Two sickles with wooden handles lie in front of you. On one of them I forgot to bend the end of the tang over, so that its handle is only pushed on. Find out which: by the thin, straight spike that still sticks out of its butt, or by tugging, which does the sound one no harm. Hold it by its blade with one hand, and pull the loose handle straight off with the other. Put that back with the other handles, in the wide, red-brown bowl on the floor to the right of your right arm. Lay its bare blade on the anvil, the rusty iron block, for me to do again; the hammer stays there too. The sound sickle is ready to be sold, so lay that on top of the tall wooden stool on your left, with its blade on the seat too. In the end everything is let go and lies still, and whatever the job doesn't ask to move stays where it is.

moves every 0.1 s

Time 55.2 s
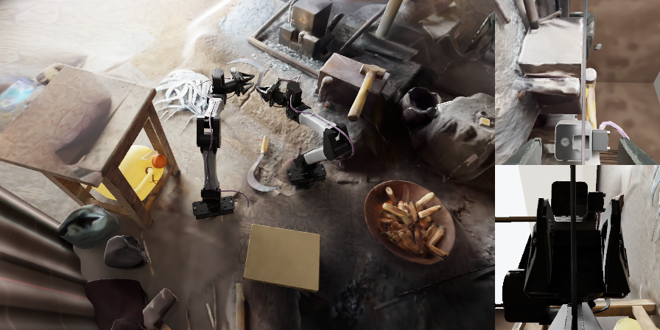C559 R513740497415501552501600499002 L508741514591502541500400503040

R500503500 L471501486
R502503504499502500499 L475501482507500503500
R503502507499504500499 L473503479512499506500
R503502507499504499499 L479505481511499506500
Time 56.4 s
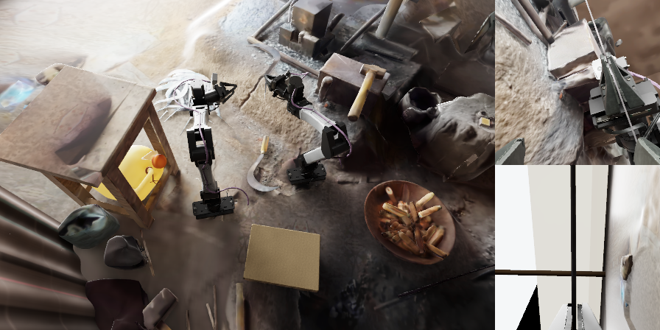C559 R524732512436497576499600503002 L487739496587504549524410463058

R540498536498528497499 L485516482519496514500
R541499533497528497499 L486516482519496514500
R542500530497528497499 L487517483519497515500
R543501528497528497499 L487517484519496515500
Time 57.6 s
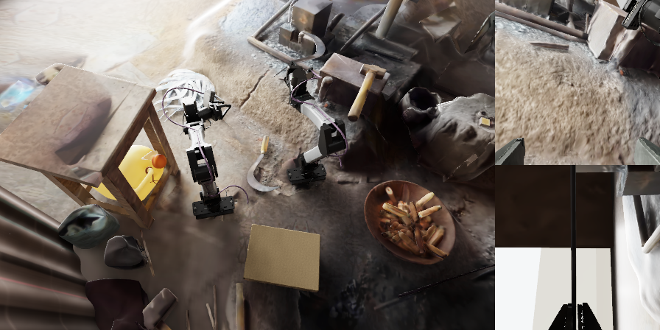C559 R556725528502494600499600506002 L478746477580509559558463428058

R544509503494527497499 L489524484516496517500
R543509501494527496499 L490525484516497517500
R544510499493527496499 L490526485515497517500
R543510497493527496499 L491527485515497517500
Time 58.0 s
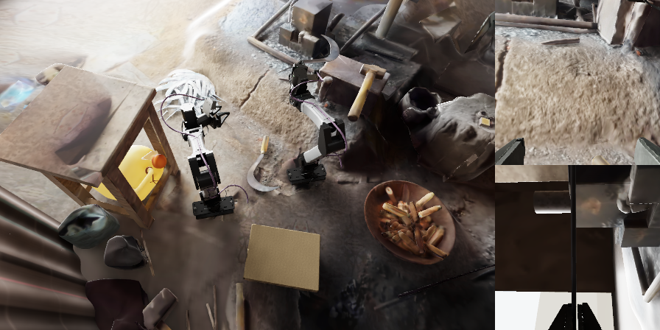C559 R567724527525495597499600506002 L476749471577511563564487424058

R542510494493527497499 L491527484514497517500
R539511492492526497499 L492527484514498517500
R530511494492520497499 L493523490509498513500
R526511494492518496499 L494523491508498511500
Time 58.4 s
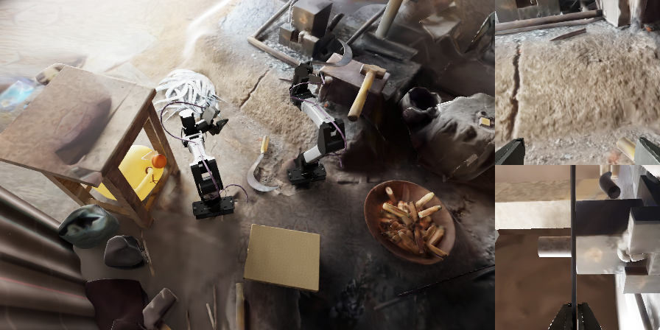C559 R576723525544495589499600506002 L475753466574513566565509425058

R523513494492516496499 L494523492506498510500
R522513494491516496499 L494524491505498509500
R519513496491514496499 L495520494504498508500
R514513498491510496499 L495520494503498507500
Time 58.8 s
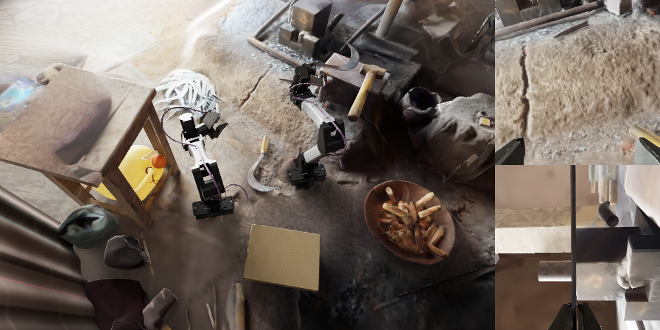C559 R581724523555495584499600506002 L474755464573514567564521426058

R509513501491507496499 L495520494502498506500
R506512502492505496499 L495521494502498506500
R505512503492504496499 L496520494502498506500
R504512503492503496499 L496520495501499505500
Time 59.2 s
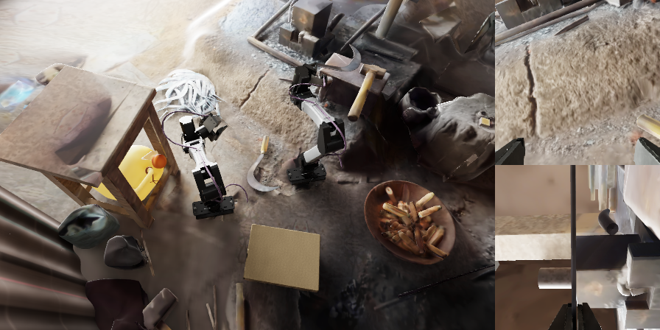C559 R582724522557496582499600506002 L474757462571515568563530428058

R503512504491503496499 L496519495500498505500
R503512503492502496499 L496518497499498503500
R502509502493501497499 L497517498497499501500
R502507500495501498499 L497516499496499500500
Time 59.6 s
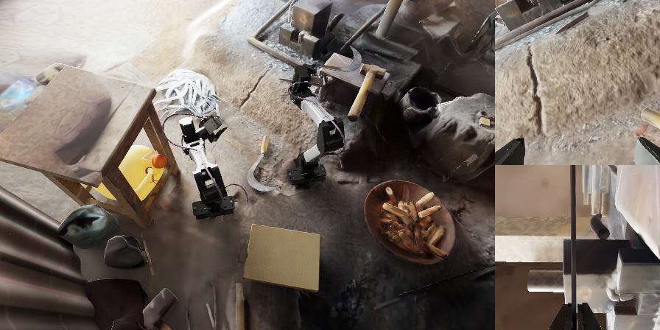C559 R583726523558498581502600500002 L473758461571515569561536429058

R500505500497500499499 L497515500495498499500
L497515500495498498500
L497514500495498498500
L497512500496499499500
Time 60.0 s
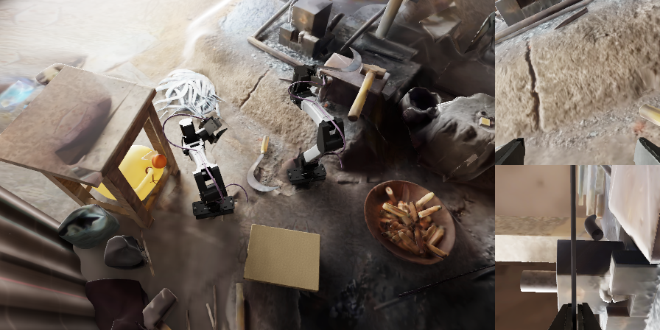C559 R583727523559500581503600498002 L473760460570517569562534429058

L498508501
L499506501
L499504501
L500502500
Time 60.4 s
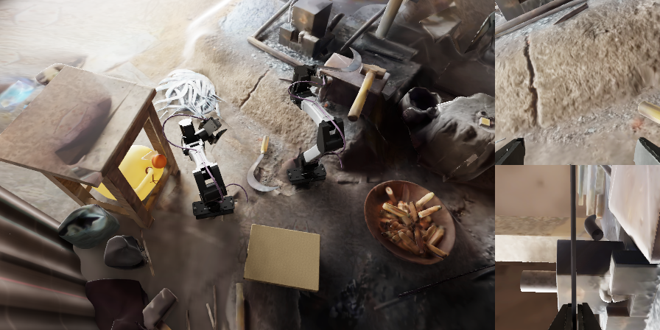C559 R583727523559500581503600498002 L473761461570518569562532429058

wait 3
R501500501
R502501503
R502503505
R502505507501498500499
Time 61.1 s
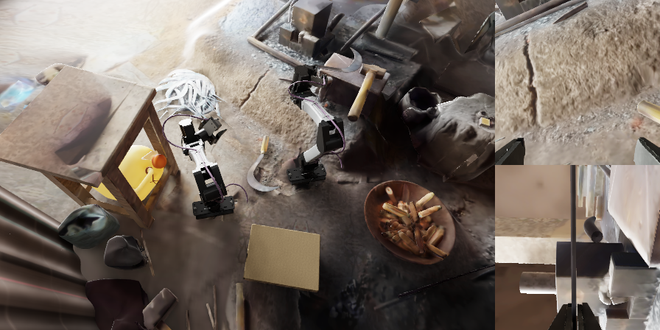C559 R584727524559500581503600498002 L473762460570518569562532429058

R501505507
R501506507501497500499
R500509507500497500499
R500511507
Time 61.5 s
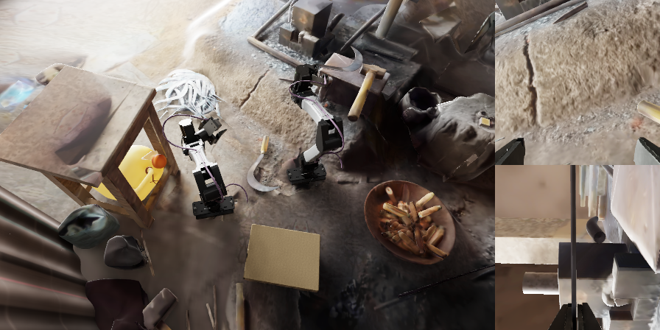C559 R585727525559499581503600499002 L473762460570518569562532429058

R499514507499497500499
R500516507499497500499
R500515506499497500499
R500515506
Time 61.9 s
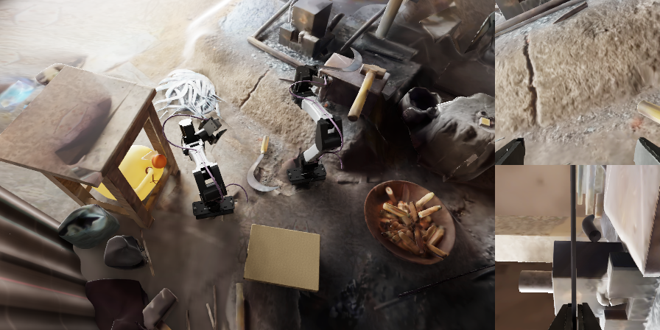C559 R586730526558500582503600498002 L473762460570518569562532429058

R499514505
R499514505
R499515505
R500515504
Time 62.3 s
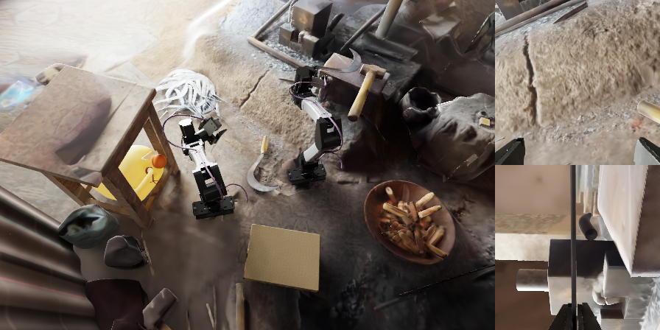C559 R586732527557500582503600498002 L473762460570518569562532429058

R500514503501498500499
R500514503
R499513503
R499512503
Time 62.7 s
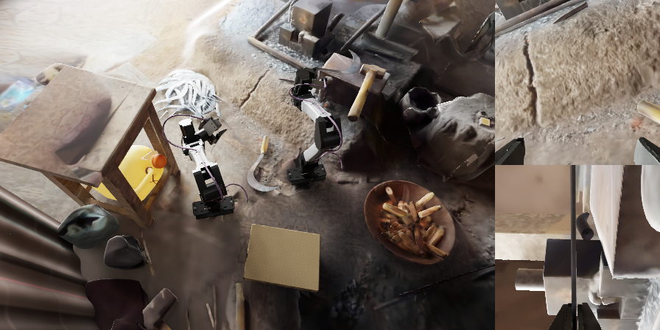C559 R586735528557499582503600499002 L473762460570518569562532429058

R499513502
R499514501
R499514501
R499514501
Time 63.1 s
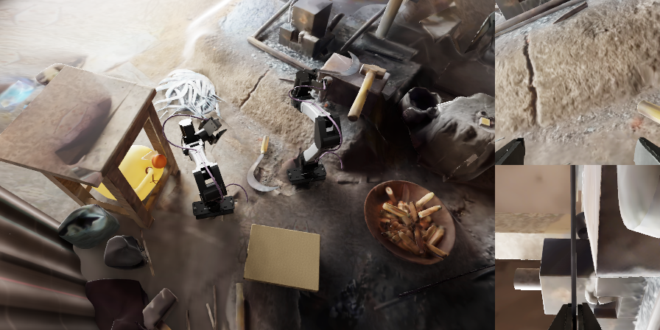C559 R586737528557499582503600499002 L473762460570518569562532429058

R499514501
R499513501
R499514501
R499514501
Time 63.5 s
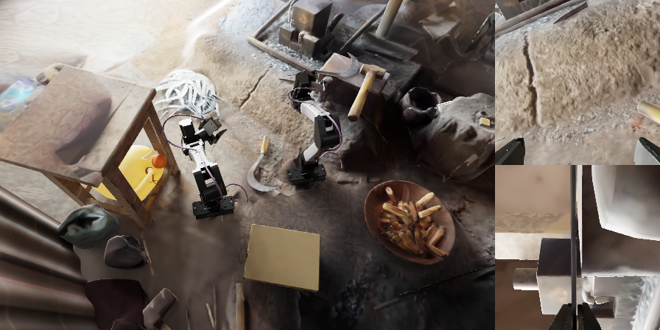C559 R586739528557499582503600500002 L473762460570518569562532429058

R499515501
R499514501
R499514501
R499513501
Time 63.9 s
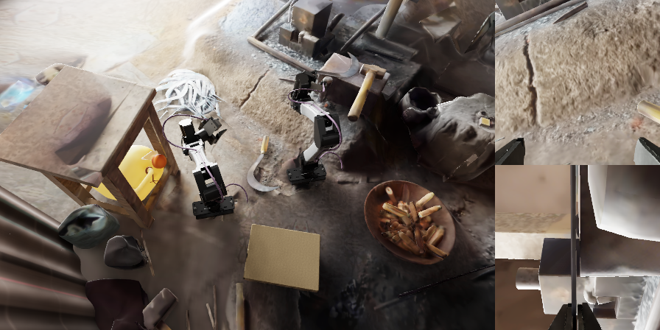C559 R586739528557497582504600501002 L473762460570518569562532429058

R499514501498498501499
R499514501497498501499
R499514501497498501499
R499512501498498501499
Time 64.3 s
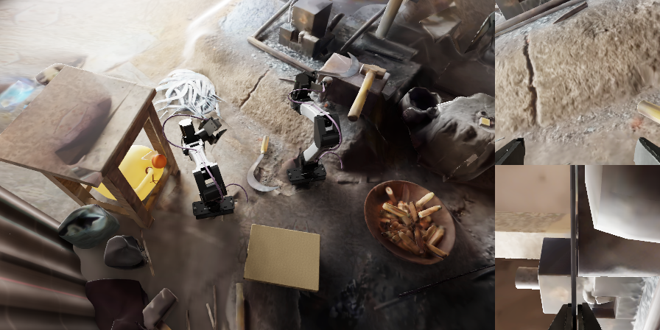C559 R586740528556497583504600501002 L473762460570518569562532429058

R500500500500500500499
hold
hold
hold
R500500500500500500529
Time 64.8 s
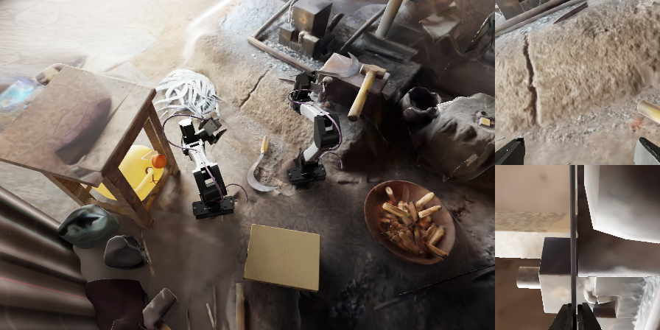C559 R586740528556497583504600501006 L473762460570518569562532429058

R500500500500500500529
R500500500499500500520
hold
hold
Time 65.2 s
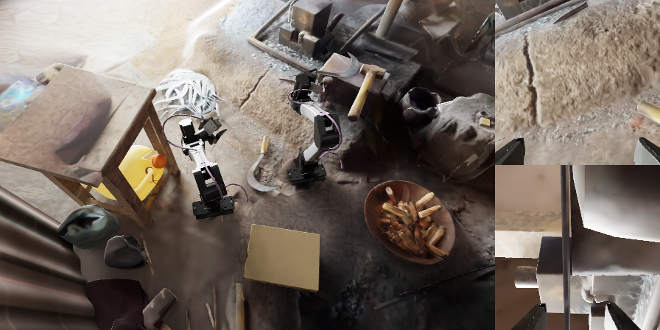C559 R586741528556498583503600500030 L473762460570518569562532429058

R501497500
R497496496
R493495492
R485495481
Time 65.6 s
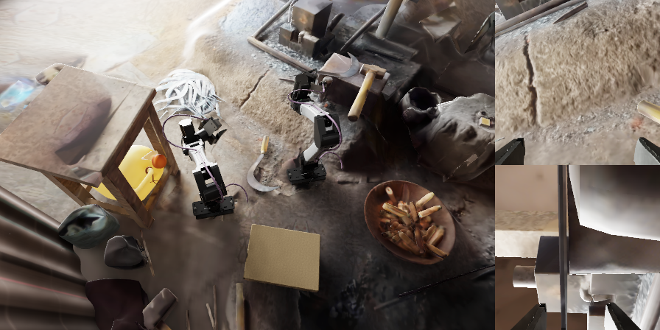C559 R585741528555498583504600500030 L473762460570518569562532429058

R479494470
R473497464500499498500
R472501465497498496500
R483504475495500496500
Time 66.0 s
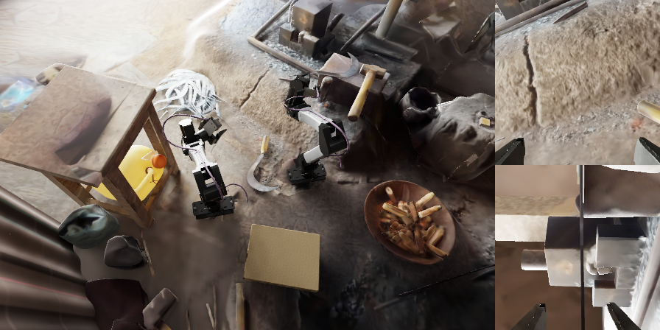C559 R574739519550497587504600501030 L473762460570518569562532429058

R480509482492496493533
R475513485489492491533
R465517485486486489518
R463518486485484488500
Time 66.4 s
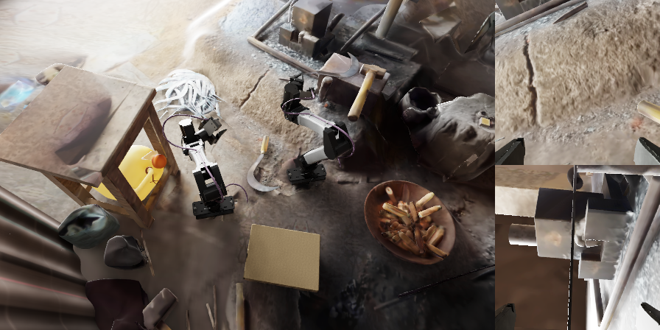C559 R565741514540501591510599494063 L473762460570518569562532429058

R465520487485483487500
R463522488484482486500
R464523488484481486500
R464523486485480486500
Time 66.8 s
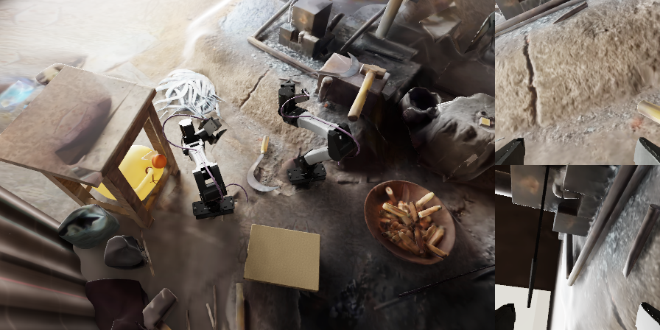C559 R554748510523512597524595483063 L473762460570518569562532429058

R466521484485480487500
R466519482486479487500
R468519481486480487500
R469518480486480487500
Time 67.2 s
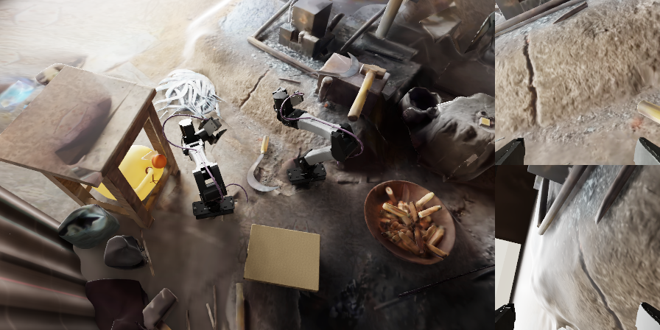C559 R544756505505525597540588475063 L473762460570518569562532429058

R471518478486481488500
R473519477486481487500
R476521476486481487500
R477522476486482486500
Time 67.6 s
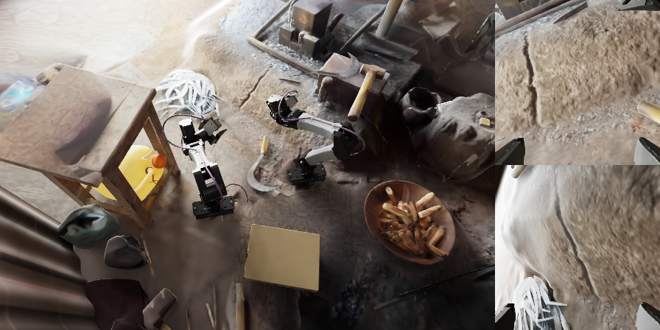C559 R536764498491540591556578471063 L473762460570518569562532429058

R479523475486483485500
R480524475485483484500
R483526475485484483500
R486527475485485483500
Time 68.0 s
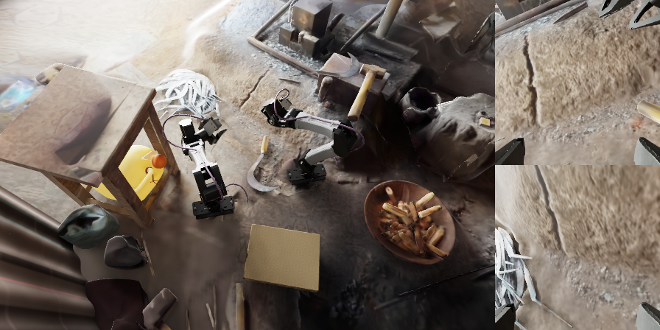C559 R530772490483556581572564471063 L473762460570518569562532429058

R488527476485486482500
R490527476485487482500
R492527478485488481500
R494527479485488480500
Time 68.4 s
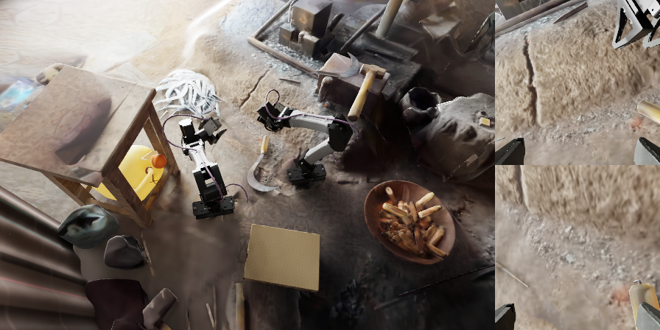C559 R526782484485571568585544472063 L473762460570518569562532429058

R497527480486489480500
R498526480486489480500
R500516485491492485500
R501513486492493486500
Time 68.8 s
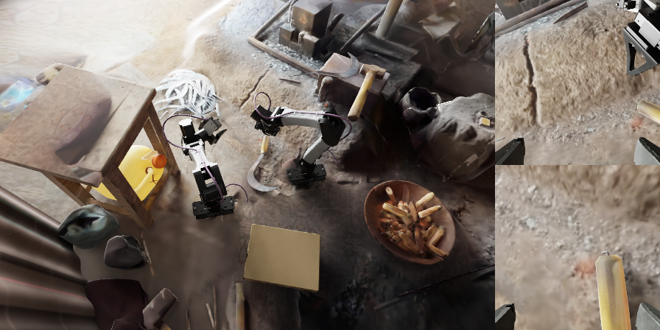C559 R525790478494582557594524475063 L473762460570518569562532429058

R501511487492494487500
R501511487492494487500
R501508490494495490500
R503506491495495491500
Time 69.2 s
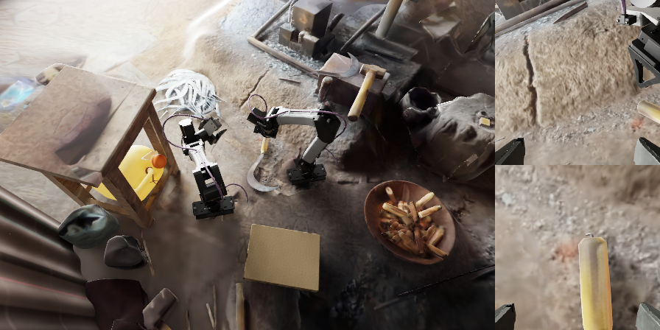C559 R526794475500587550597513478063 L473762460570518569562532429058

R503504492496496492500
R502504492496496492500
R501504492496495492500
R501504492496495492500
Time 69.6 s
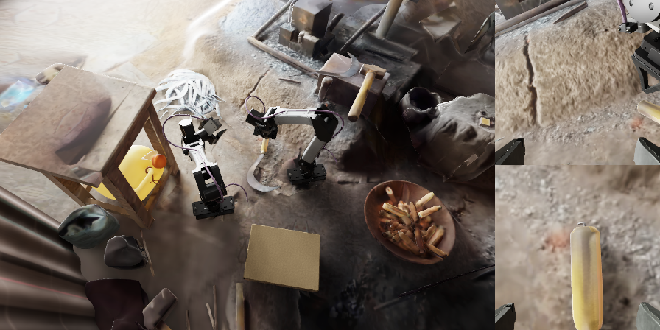C559 R526796473503589546598506480063 L473762460570518569562532429058

R502504492496496491500
R502503494497496493500
R502500496499497495500
R502498498500498496500
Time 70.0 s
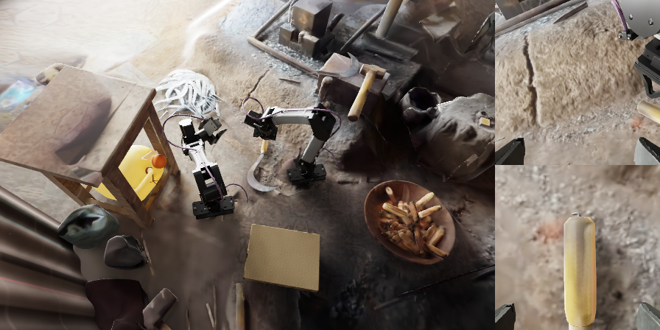C559 R526798472506590543598501482063 L473762460570518569562532429058

R502497498500498497500
R501497499500498497500
R501497499501498497500
R500498499
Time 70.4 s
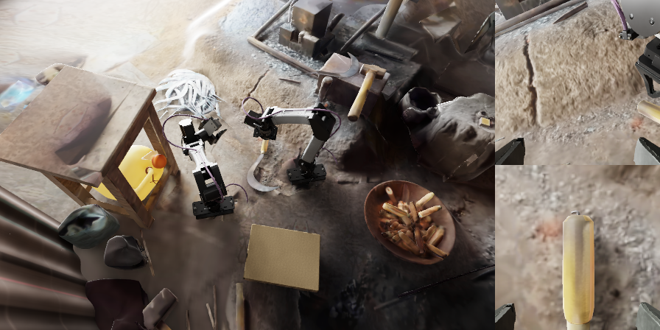C559 R526797471507590542599500483063 L473762460570518569562532429058

hold
R502499502
R502499503
R501498503
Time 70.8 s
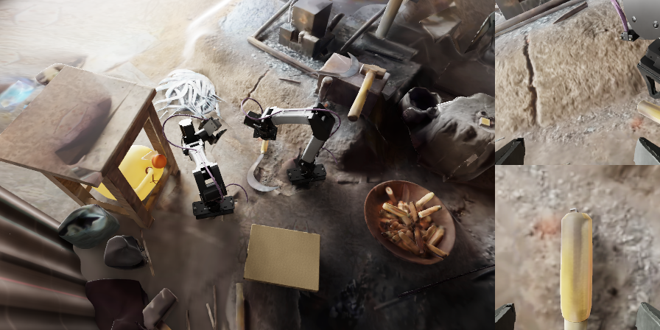C559 R526797471508590543599499484063 L473762460570518569562532429058

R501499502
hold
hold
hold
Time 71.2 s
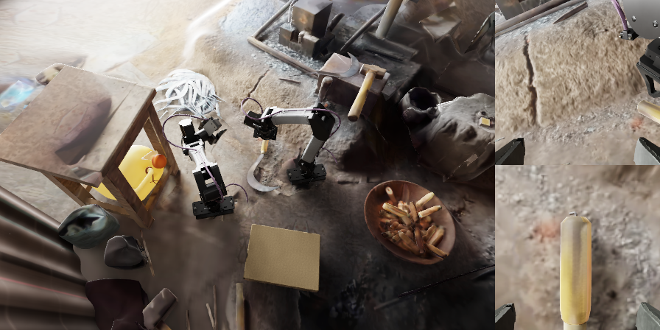C559 R526797471508590544599498484063 L473762460570518569562532429058

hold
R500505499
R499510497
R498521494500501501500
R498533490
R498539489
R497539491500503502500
